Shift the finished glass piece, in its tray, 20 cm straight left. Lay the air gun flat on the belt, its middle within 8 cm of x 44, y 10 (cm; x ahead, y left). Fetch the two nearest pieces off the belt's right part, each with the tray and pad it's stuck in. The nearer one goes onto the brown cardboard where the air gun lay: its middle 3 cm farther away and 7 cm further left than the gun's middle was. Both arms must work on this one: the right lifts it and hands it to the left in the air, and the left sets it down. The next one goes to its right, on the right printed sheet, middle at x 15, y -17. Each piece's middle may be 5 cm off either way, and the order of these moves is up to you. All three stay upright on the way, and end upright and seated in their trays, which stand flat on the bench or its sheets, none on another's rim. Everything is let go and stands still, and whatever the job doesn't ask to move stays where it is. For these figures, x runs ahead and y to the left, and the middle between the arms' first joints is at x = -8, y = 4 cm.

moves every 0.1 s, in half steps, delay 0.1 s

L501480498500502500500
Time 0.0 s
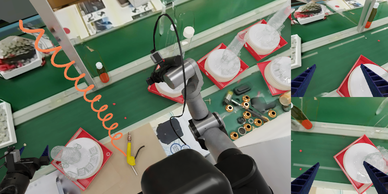C569 R513725368468582548583499556104e563701294 L379724276494556583600501507103e424696171

L500458496500504500500
L499422493499506502500
L502400492497510501500
L512384490499512502500
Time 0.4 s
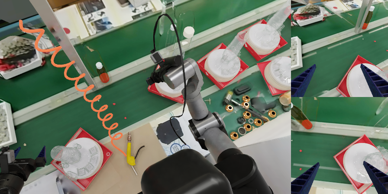C569 R513725368468582548583499556104e563701294 L380708275500557582600500500103e419689170

L521382486499512502500
L544398481499516502500
L562414477497516501500
L586448471496516500500
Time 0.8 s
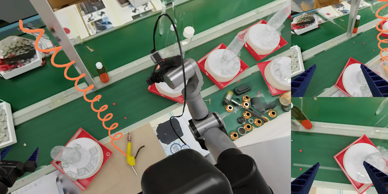C569 R513725368468582548583499556104e563701294 L389689271508558581600499491103e416681169

L598472469496516503500
L605502470496514503500
L601516472497512501500
L579522479497510501500
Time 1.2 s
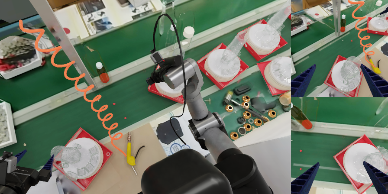C569 R513725368468582548583499556104e563701294 L411688265516560578598499480103e419683165

L556518485499506502500
L528510490
L508504498
hold
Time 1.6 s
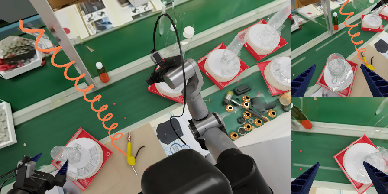C569 R513725368468582548583499556104e563701294 L417690263517561578598500478103e422686162

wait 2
L495518509
L490536519497498501500
L492556528
L495562531
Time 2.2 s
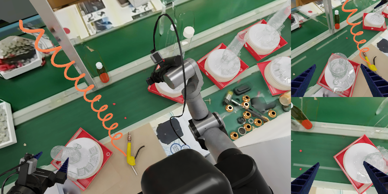C569 R513725368468582548583499556104e563701294 L415696267516562577598501480103e422687163

L502562526
L506554523
L507540517498500499460
L505526512498500499460
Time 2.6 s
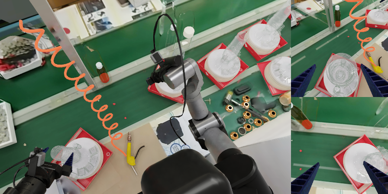C569 R513725368468582548583499556104e563701294 L415708271516562577598500480090e424691164

L502510508500500500460
L501504503500500500460
L497500501500500500460
L497500501500500500460
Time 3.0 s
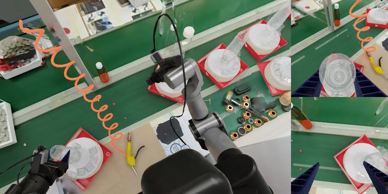C569 R513725368468582548583499556104e563701294 L416709272516562577598500479057e424692165

L497500501500500500460
L500502500500500500460
L500500500
L498480499
L498462499
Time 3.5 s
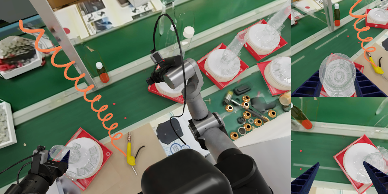C569 R513725368468582548583499556104e563701294 L416708271517564575598499479057e423690165

L482446495
L466438491
L432452475
L412464462
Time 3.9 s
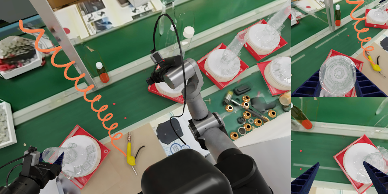C569 R513725368468582548583499556104e563701294 L407700267517564575598499478057e420686166

L393480454
L389488449
L389494449
L389492452
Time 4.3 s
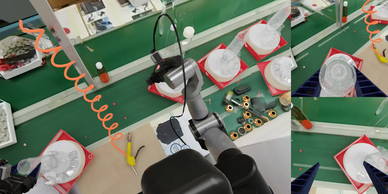C569 R513725368468582548583499556104e563701294 L387701257517564575598500478057e418682166

L407504462
L423514470
L458522485
L480520496
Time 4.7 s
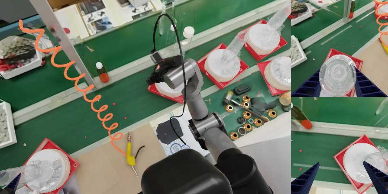C569 R513725368468582548583499556104e563701294 L372706249516564575598499480057e415679168

L494518503
L497514505
L501510503
L500506500
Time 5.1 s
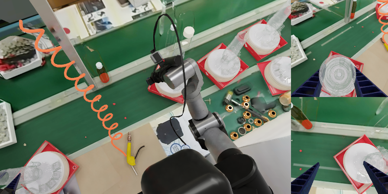C569 R513725368468582548583499556104e563701294 L371708250517562577598499480057e415680169

L500504500
L499504497
L499504497
L499504497
L499504497
L499504497
L499502497499500502540
L499500497499500502540
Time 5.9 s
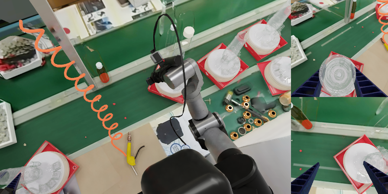C569 R513725368468582548583499556104e563701294 L371708250516562576598500479072e415680169

L500488500500500500540
L501476503501500498521
L507448508500500500506
L511426513
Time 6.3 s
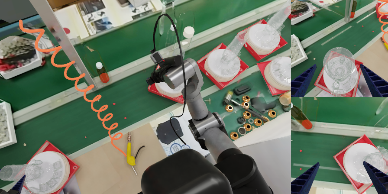C569 R513725368468582548583499556104e563701294 L371705250516563576598499480102e414678169

L534432534498502504500
L554454552495502502500
L578486571491504504500
L592512586488504505500
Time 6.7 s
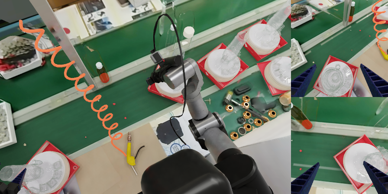C569 R513725368468582548583499556104e563701294 L380695259515566573598499481102e413676170

L607536580489504503500
L608548569492502502500
L614560554492500502500
L617566544492502502500
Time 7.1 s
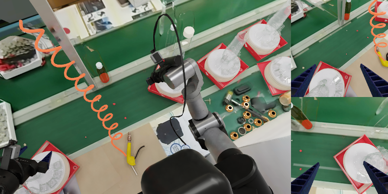C569 R513725368468582548583499556104e563701294 L403707275512573568599500483102e414680172

L617572531495502502460
L618574525496498500460
L619576519496498498468e511530508
L620578517496500498486e513538518
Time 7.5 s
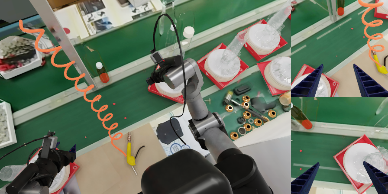C569 R513725368468582548583499556104e563701294 L422721280509575566599501486061e416686174

L619580511494498499495
L620580510
L621578508496500498500
L619582502496496498500
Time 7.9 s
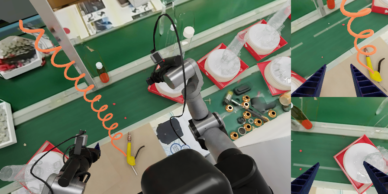C569 R513725368468582548583499556104e563701294 L444738282505577564599501490057e423698178

L619580502497496496500
L618582500496498495500
L612582499495496497500
L607582496495496497500
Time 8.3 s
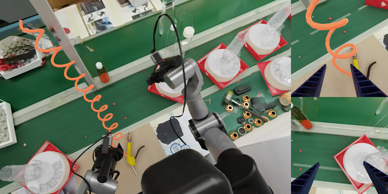C569 R513725368468582548583499556104e563701294 L466754284503577563600501494057e438712183

L584564495495498497500
L562548495
L530524500
L514510496e517506498
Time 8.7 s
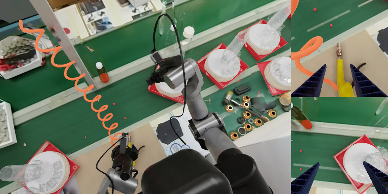C569 R513725368468582548583499556104e563701294 L479764283503579561600501495057e448718184

Le511504497
hold
hold
hold
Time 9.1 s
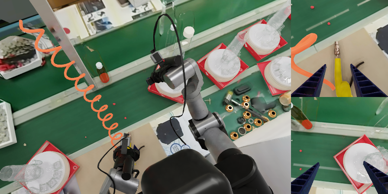C569 R513725368468582548583499556104e563701294 L479764283503579561600500495057e450718183

L496514500501498498500
L493532496
L488556489
L490566490497498501500
L494562490
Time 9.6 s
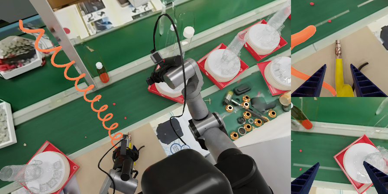C569 R513725368468582548583499556104e563701294 L477774283502578562600500496057e450718181

L501552494
L502536496
L503528495
L504514497500500500460
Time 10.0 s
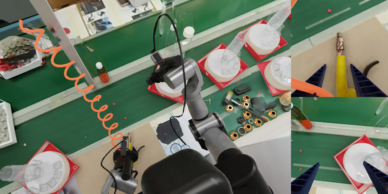C569 R513725368468582548583499556104e563701294 L476781282502579562600500496057e451718180

L505506496498500499460
L504502497498500499460
L501502498500500500475
L501502498500500500478
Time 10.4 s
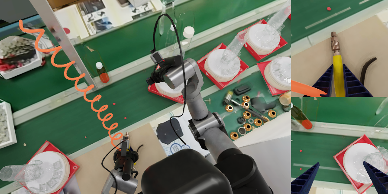C569 R513725368468582548583499556104e563702294 L477781282502579562600500497022e452718180

L501502498500500500478
L501502498500500500478
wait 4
R503496499505508503500 L500478500
R505492498509518505500 L499454502
R505490496514526508500 L485438533
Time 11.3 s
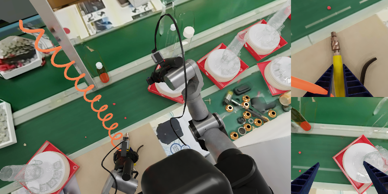C569 R514724368471580552586499550104e564703292 L477778281502580560600499497022e450718182

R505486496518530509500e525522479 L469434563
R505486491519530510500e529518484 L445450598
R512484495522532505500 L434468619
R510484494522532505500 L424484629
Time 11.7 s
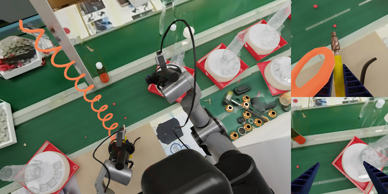C569 R517721368481570569596499527104e566707288 L469770297503580560600499496022e446717195

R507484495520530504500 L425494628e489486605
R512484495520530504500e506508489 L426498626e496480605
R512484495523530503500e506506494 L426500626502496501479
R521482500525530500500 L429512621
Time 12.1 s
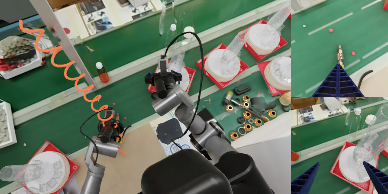C569 R521716368500554584600500500104e565710284 L453771325503579561600500496000e444712219

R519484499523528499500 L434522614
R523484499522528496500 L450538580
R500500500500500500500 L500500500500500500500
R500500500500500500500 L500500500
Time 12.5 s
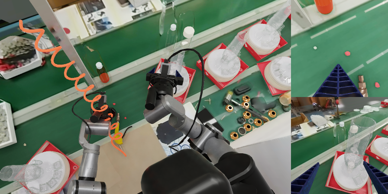C569 R523714368510546588599500489104e564711282 L447776336502579561600500497000e445706232

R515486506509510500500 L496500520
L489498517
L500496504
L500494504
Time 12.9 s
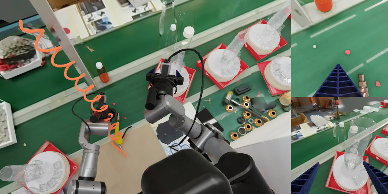C569 R524713368513544589599500486104e564711282 L446776337502579561600500496000e445706232

L500494504
L502490501502500501540
L504488497502500501540
L511476476500500500540
L515464458500500500527
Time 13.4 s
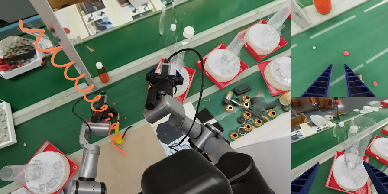C569 R524713368513544589599500486104e564711282 L447774336502579561600500496042e444708228

L528452443503502499514
L535450430503502499505
L537462422
L538474421502504501500
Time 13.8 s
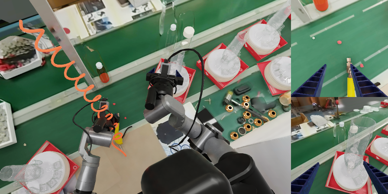C569 R524713368513544589599500486104e564711282 L453764322503578562600500496056e441712217

L533490434
L526498451
L514500474
L505502491
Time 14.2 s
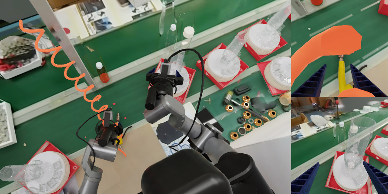C569 R524713368513544589599500486104e564711282 L458764312504578562600500494056e441714208

hold
hold
L500526496
L502552492
L505574487496498498500
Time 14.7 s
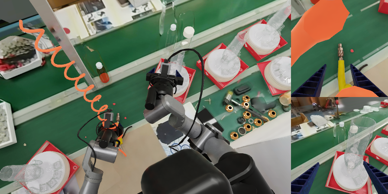C569 R524713368513544589599500486104e564711282 L458768312503578563600500495056e442715206

L503580490
L502562492
L501542494
L503518499500500500460
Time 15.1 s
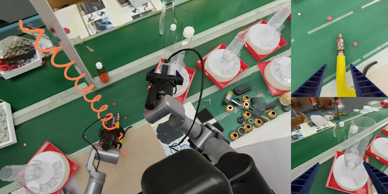C569 R524713368513544589599500486104e564711282 L458780311503578562600499496056e445717205

L501506498500500500460
L503500499500500500460
L501502498500500500476
L501502498500500500479
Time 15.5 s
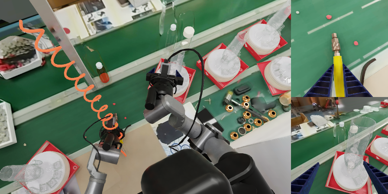C569 R524713368513544589599500486104e563711282 L458781311503578562600500496021e445717205

L501502498500500500479
L501500498500500500479
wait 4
R509494500507508499500 L500476500
R517488502513514498500 L499452502
R525486504519520494500 L489438528
R533480506523528494500 L476434553
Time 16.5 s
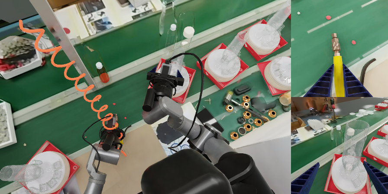C569 R528711369522535591597500476104e562711282 L459775310504579561600499496021e444715208

R532482504523528492500 L457454588
R532480504524528490500 L444478613502496501490
R528484503519524490500 L441504618
R520488504514518491500 L445522611
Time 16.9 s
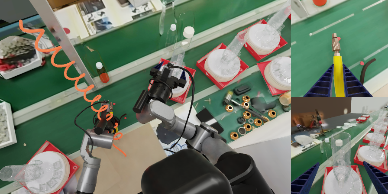C569 R535706370543517588590500456104e559710282 L449772333503579562600499496021e443709224

R512494502509510496500 L459542573
L473548542502496501490
L488544514
Re492506489 L494528506
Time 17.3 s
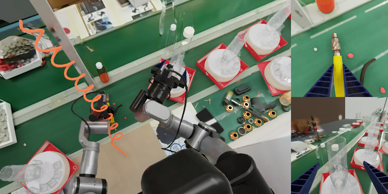C569 R536706370546514588588501453104e558710283 L444780340502579562600500498021e446705235

Re492506489 L499508506
R503504499 L502500505
hold
hold
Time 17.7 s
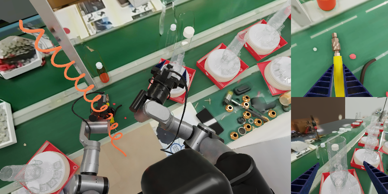C569 R536706370546514588588501453104e557710282 L444781341502578562600500498022e448704236

hold
hold
hold
hold
hold
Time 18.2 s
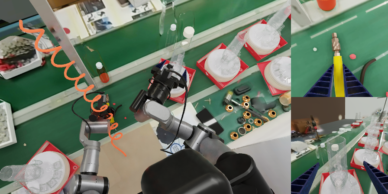C569 R536706370546514588588501453104e557710282 L444781341502578562600500498021e448704236

hold
R502514517 L502498501500500500528
R505528532 L502496501500500500527
R514540546 L501486503500500500522
R522544553 L499478502500500500505
R527542551 L497444501
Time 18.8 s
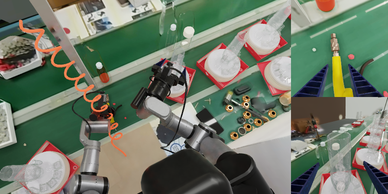C569 R538714378546514588589501454104e558710283 L445779341502579562600499498047e446704236

R526536545 L497418501
R519524533500500500460 L503384506506504501500e454484484
R514516521500500500460e514488521 L508368506509508500500e450478487
R506504510500500500460e512488520 L518362509513516500500
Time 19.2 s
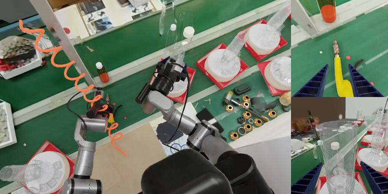C569 R541720385545515588589501454067e560708285 L446756340504577563600499494047e438701232

R503496504501500498460 L525362513519520499500
R504496500501502498460 L525364513522524498500
R504496500501502498460 L531368514522528496500
R504496500500502500460 L529368513522528496540
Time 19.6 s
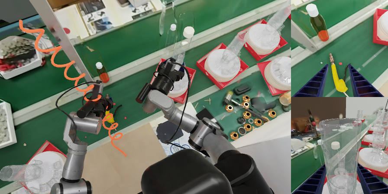C569 R541720385545515588589500454064e561707287 L452733342517569571597499477047e432697231

R504496502 L529368513522528496540
R502498501 L527366512521526495540
L528366511519526494523
Re508494511 L527366510517526493510
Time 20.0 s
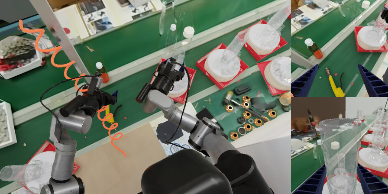C569 R541720385546515588589500454064e561707287 L459707344535558574591499458100e428689234

Re508494511 L526366511517524493500
L523366512515524492500e502452539
L525368509514524491500
L527366510515524490500
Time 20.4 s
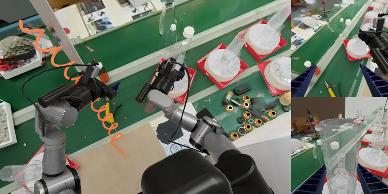C569 R542720385546515587588500453064e562707288 L466678345554546570579500439102e427677242

L527366510515524490500
L525370509510522490500
L526374507510522490500
L520400506509518491500
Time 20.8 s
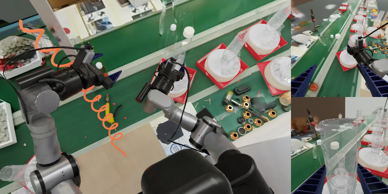C569 R542720385546515587588500453064e562706288 L471655346567538564569500427102e430665249

L513428505506512494500
L505462503502506496500
L502484501
hold
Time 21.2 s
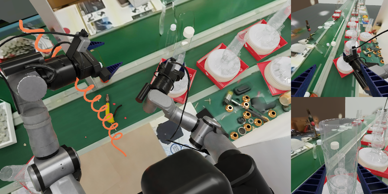C569 R542720385546515587588500453064e562706288 L473647347571535561565500424102e433656252

L501496498
L500496500
L500496500
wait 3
R500478500
R500458500
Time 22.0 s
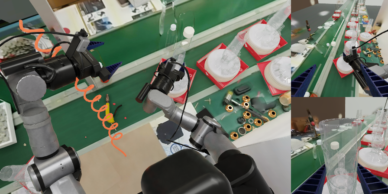C569 R542720385546516587588499453064e562706289 L472646347572535561565500424102e433656252

R499426502
R497410501
R488392496505490503490
R481384490504482502490
